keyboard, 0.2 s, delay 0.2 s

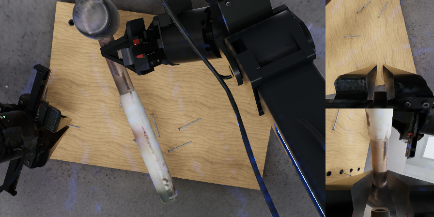R -86 589 -10, -87 48 -14, -46 -88 -16, 20. L -167 648 -113, 36 93 -2, -35 12 -93, 9. Camera 708, -4 99 -14, 100 5 0

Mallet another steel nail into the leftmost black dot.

R> s1 x20 L> r1 x1
